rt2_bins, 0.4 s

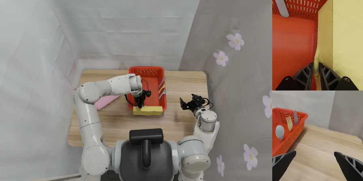R 357 -307 156, 80 20 -56, 25 -97 1, 82. L 352 -22 66, -27 -25 -93, -96 4 27, 9. Camera -32 34 1228, 39 -1 -92, -6 -100 -1

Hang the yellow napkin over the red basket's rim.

0 128 128 128 128 128 128 0 128 128 127 128 128 128 255
